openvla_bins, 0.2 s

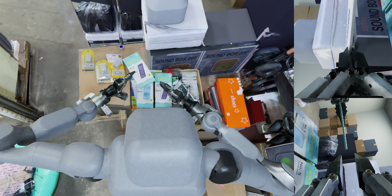R 71 -69 1022, -76 -61 21, 2 -33 -94, 22. L -65 -128 1043, 74 -64 22, 0 31 95, 3. Camera 1316, 0 -32 -95

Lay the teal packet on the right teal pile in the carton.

152 122 128 118 127 137 68 128 128 128 128 128 128 0
